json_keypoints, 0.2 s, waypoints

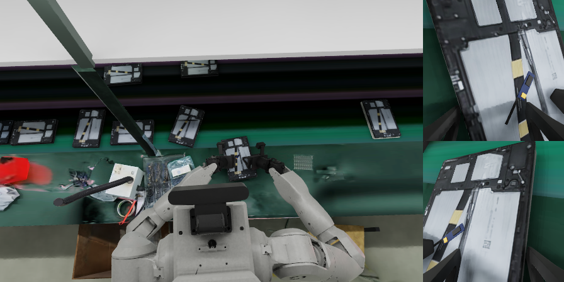R 448 -222 45, 54 49 -68, 24 -87 -44, 63. L 442 -115 46, 35 -46 -82, -16 -89 43, 64. Camera 54 -10 1296, 38 -1 -93, -7 -100 -2
{"right": {"points": [383.6, -280.6, 127.4, 438.3, -185.6, 63.4, 458.2, -257.6, 27.2]}, "left": {"points": [400.1, -59.8, 143.7, 435.4, -151.8, 63.4, 448.7, -77.3, 27.6]}}

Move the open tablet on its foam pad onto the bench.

{"right": {"points": [307.6, -232.6, 125.4, 363.3, -137.1, 63.0, 382.4, -208.5, 25.7]}, "left": {"points": [332.0, -14.7, 143.3, 358.4, -109.6, 63.1, 377.2, -37.1, 26.8]}}
